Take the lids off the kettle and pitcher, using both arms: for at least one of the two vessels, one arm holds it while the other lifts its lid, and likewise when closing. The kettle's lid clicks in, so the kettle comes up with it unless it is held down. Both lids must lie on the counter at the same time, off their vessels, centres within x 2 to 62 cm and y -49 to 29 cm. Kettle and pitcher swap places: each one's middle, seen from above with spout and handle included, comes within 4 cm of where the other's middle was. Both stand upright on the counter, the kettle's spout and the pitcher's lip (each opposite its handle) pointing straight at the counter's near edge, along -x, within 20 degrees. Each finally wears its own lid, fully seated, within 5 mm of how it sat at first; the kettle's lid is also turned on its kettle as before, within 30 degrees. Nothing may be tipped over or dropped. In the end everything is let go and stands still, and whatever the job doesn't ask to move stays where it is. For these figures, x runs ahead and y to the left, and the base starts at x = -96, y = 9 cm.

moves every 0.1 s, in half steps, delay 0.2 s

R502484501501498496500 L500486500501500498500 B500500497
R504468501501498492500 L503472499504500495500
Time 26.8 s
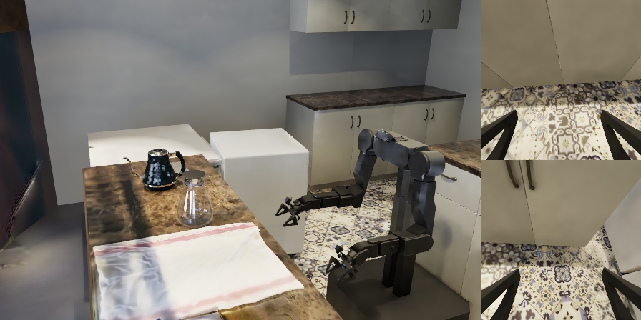C520 R554781781418553478466486593099e661759829 L601786656424555464465514593099e714760691

R504436501501496492500 L498456499503502497500
R502416505503494493500 L492444499502502501500
R496384509504492491500 L491422495503502499500
R498368510505492487500 L491400495501504496500
R498354512506492489500 L487370489500504496500
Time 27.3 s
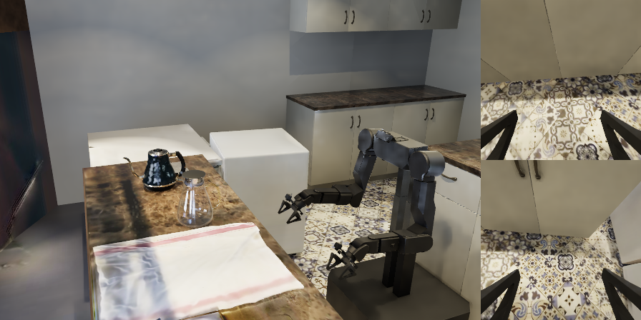C520 R559770780431568476458490590099e656757830 L602779660430564469468511594099e711759689

R500354511506492489500 L487360489502504494500
R504360512509492488500 L487356489501504496500
R504360512509492486500 L492358488501504496500
R505362510509492486500e310256704 L493364491502504494500
R509370533530486488500e318194694 L491364490500502494500
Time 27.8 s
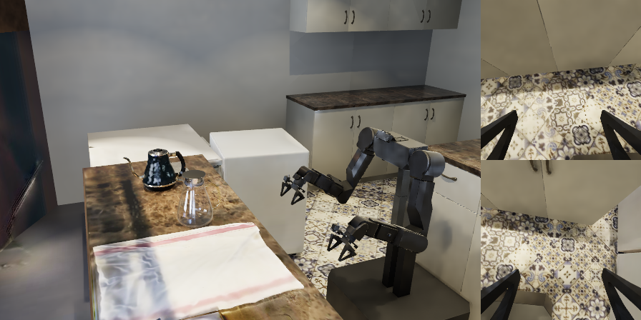C520 R562740779448580471451500587099e634736841 L602752661437574477474508596099e701751675

R518374526528486483500e362194617 L490364492500502494500
R521370519526488482500 L491366495502504494500e488236203
R518372522523490485500 L515378471481506476500e489190227
R516380514519490484500 L517374477487504476500e472200323
R514386514519492484500e499304497 L510366491492506480500e467240400
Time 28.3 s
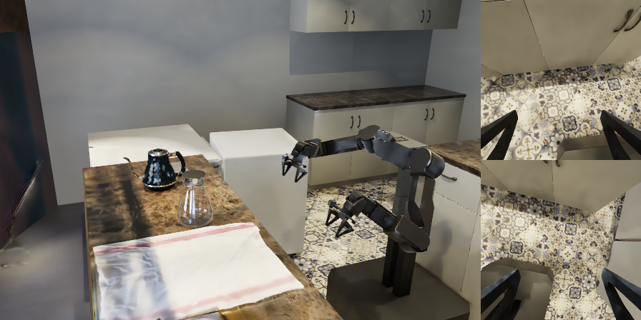C520 R566712783465592480442496581099e609685863 L599726662442580484476502597099e690725650

R506382519518496485500 L501368492492506486500
R500380523518498485500 L498382499499504487500
R503388520518498481500 L498388495499502487500e491334497
R502384511516496487500 L497380480498498489500
R501378509514496492500 L495376473498494489500
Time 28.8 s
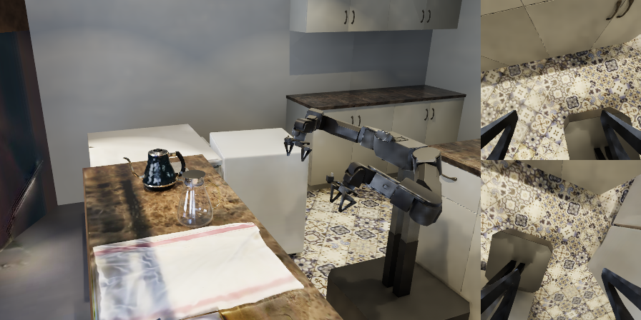C520 R572686785488599491434499575099e612642861 L601698667456590491486504599099e684671631

R502402511499496508500e563408491 L494384483501496485500e512352530
R497420514484498526500 L489378483500498489500
R507456515479496522500 L486390491499498491500
R512474513480494518500 L490408492501496492500e509392550
R513472505482494519500 L491420490499498491500
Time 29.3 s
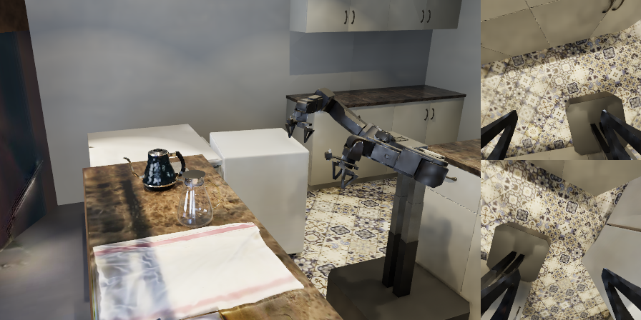C520 R573664787480597485430497572099e624621861 L601669665470595493488503599099e686634638

R514470503482494521500 L492414488498498493500
R512470507480494520500 L492414493503496493500
R514472507480494520500 L491412490498496493500
R512472507480494520500 L491410490498496495500
R515472506480492518500 L493408489498496495500
